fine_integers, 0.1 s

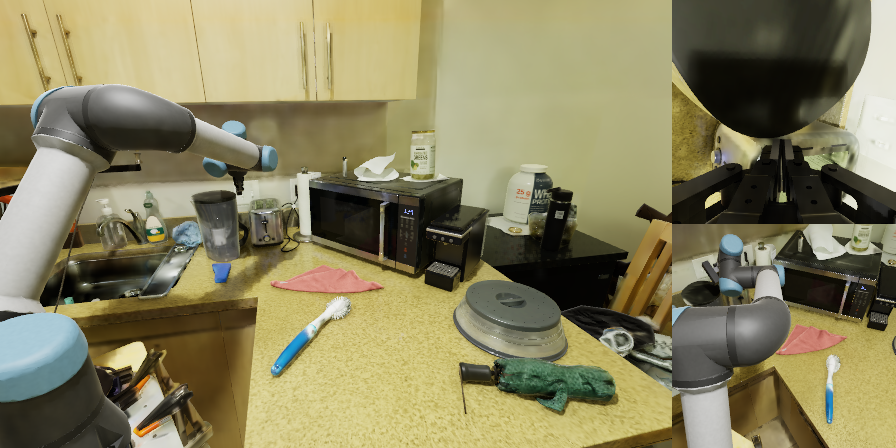R 634 -594 269, 54 -20 -82, 77 -28 57, 1. Camera -520 -94 542, 71 -62 -33, -66 -75 -2
63425,-59352,26909,21265,14972,4680,121

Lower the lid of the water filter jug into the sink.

63583,-58580,27801,21318,14938,4672,0
